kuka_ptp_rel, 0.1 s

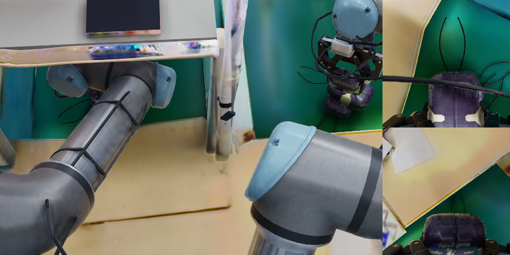R joints 67 -44 59 -89 -99 12, 687 -424 148, -30 -4 -95, 53 83 -20, 65. L joints 68 -47 76 -118 -90 43, 727 86 86, -1 0 -100, 90 43 -1, 65. Camera 47 -52 1257, 44 -3 -90, -6 -100 0

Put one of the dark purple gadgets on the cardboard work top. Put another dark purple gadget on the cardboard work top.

R: PTP_REL {A1 -0.01, A2 0.07, A3 -0.13, A4 0.04, A5 0.00, A6 -0.01}
R: GRIP(49.6)
L: PTP_REL {A1 -0.03, A2 -0.18, A3 0.24, A4 -0.03, A5 0.00, A6 -0.02}
L: GRIP(50.3)
